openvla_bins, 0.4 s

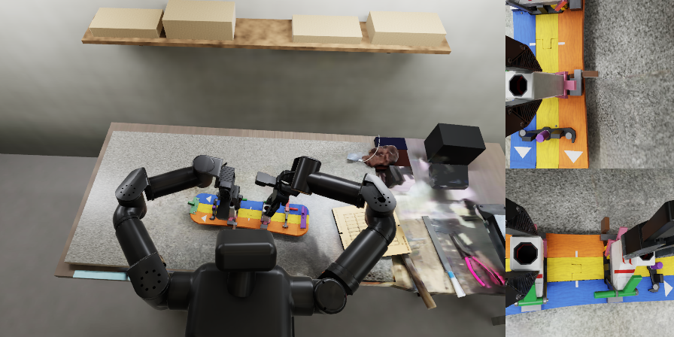R 63 179 1319, -36 57 74, 14 -75 65, 40. L -92 165 1327, 1 49 87, -99 -12 8, 33. Camera 1344, 0 -53 -85

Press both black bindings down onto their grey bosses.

128 125 123 127 129 129 0 128 125 123 127 130 131 0
